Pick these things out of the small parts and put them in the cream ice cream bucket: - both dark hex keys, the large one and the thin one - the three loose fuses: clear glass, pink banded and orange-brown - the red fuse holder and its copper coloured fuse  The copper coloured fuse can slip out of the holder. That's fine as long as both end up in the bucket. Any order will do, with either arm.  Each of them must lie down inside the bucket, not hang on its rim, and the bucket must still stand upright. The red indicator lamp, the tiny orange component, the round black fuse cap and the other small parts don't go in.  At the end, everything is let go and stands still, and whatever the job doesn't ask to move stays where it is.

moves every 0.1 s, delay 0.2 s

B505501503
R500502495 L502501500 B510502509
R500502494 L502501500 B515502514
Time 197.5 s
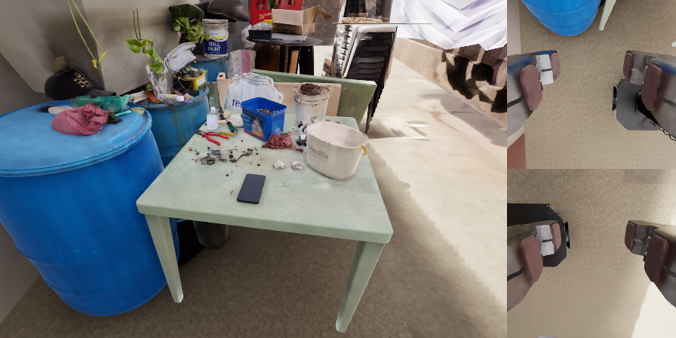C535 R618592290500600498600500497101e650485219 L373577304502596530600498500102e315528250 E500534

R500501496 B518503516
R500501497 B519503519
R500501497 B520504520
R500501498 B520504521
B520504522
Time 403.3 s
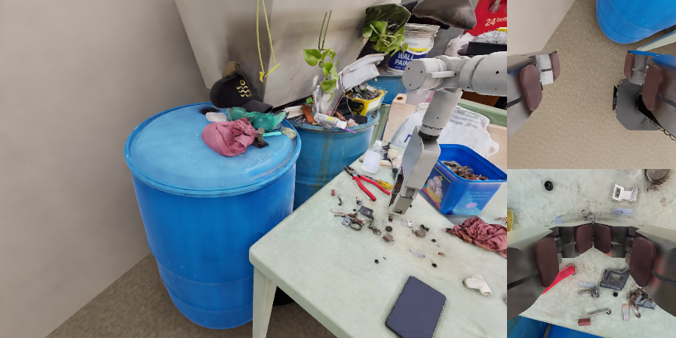C534 R618642398500600502457502410013e623517316 L372575306502596529600498499102e314526253 E500534

R503500497500495500500
R502500497500495500500
R502501497500496500500
R501501497500497500500
R501500498500497500500
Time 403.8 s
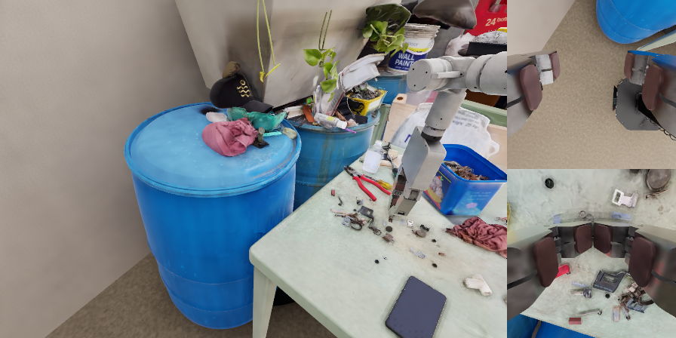C534 R618642397499600502465502406013e625516315 L372575306502596529600498499102e314526253 E500534

R502500498500497500500
R502500497500497500500
R502501497500496500500
R502501498499496500500
R501500498
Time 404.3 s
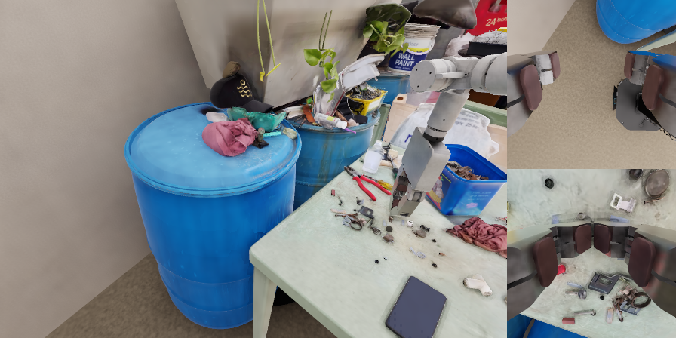C534 R618642396499600502471502404012e627515314 L372575306502596529600498499102e314526253 E500534

R500501497500498500500
R501501497
R501500497500497500500
R501500498
hold
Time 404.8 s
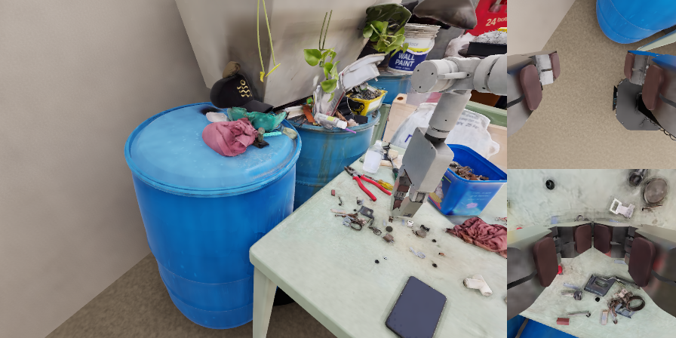C534 R619642395499600502476502403012e628515313 L372575306502596529600498499102e314526253 E500534

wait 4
R500500500
R500499500
R499498500
hold
hold
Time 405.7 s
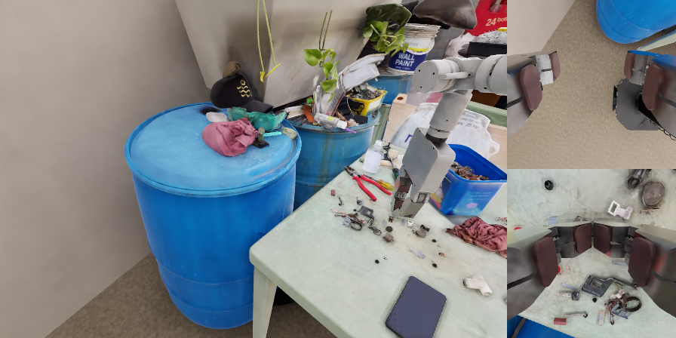C534 R620642394499600502477502403013e629515313 L372575306502596529600498499102e314526253 E500534

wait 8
R500501497
R499501494
R499501496
R500501496500502499500
R500501495500503499500
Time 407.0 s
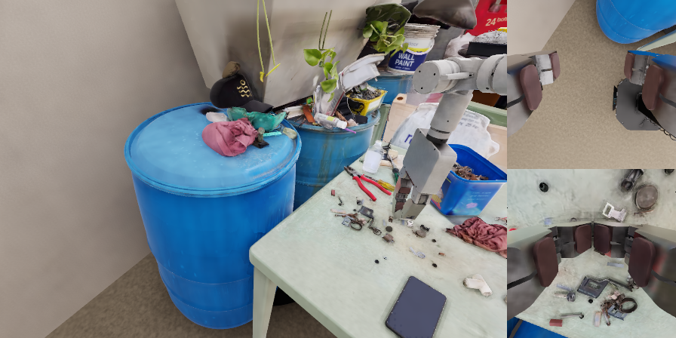C534 R620642392500600501478501403013e629514312 L372575306502596529600498499102e314526253 E500534

R499500495500502500500
R499500495500504500500
R499500496500505500500
R499501496500505500500
R499501496500504500500
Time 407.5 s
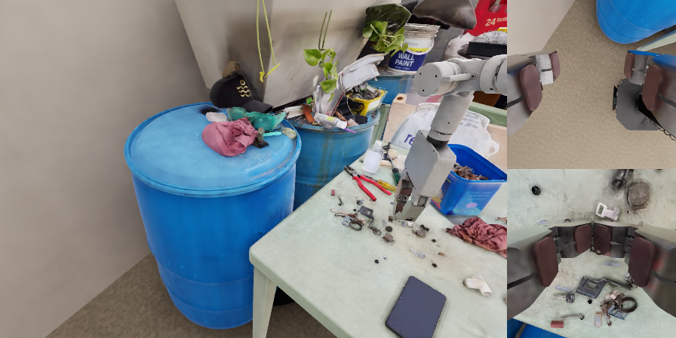C534 R619642390501600501472502404013e630512311 L372575306502596529600498499102e314526253 E500534

R500500497
R499500497
R499500497
R499501497
R500501498
